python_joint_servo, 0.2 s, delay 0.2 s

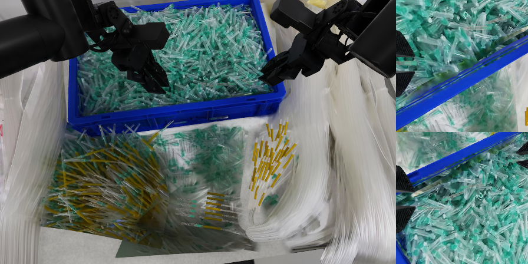R joints 76 -143 -74 -83 -58 41 46, 561 -97 192, 10 43 -90, 98 -22 0, 17. L joints 77 140 58 -74 45 4 -60, 526 169 128, -8 -43 -90, -98 19 0, 18. Camera 157 17 803, 35 5 -93, 14 -99 0
right.servo_j([1.324, -2.504, -1.298, -1.450, -1.015, 0.724, 0.803])
right.gripper.move(0.017)
left.servo_j([1.346, 2.436, 1.013, -1.292, 0.791, 0.073, -1.052])
left.gripper.move(0.018)

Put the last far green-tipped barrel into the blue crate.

right.gripper.move(0.018)
left.servo_j([1.285, 2.418, 1.020, -1.333, 0.803, 0.113, -1.090])
left.gripper.move(0.045)
